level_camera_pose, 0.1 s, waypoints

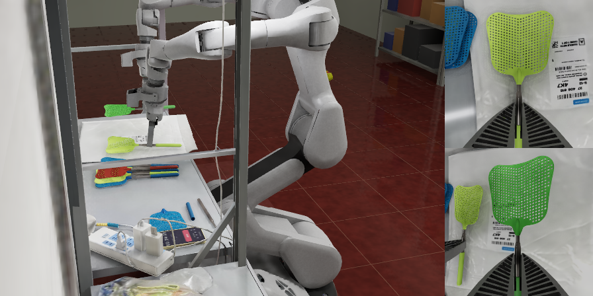R -300 704 2033, -4 97 -25, -21 24 95, 7. L -265 785 1860, -15 98 13, -7 -14 99, 7. Base. Camera 822, 0 40 92, 100 0 0
R425676758496597475479524595007 L434696715485598513493486599007 B500500500

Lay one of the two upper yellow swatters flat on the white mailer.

R425676758496597474479525595000 L434698715485598513493486599000
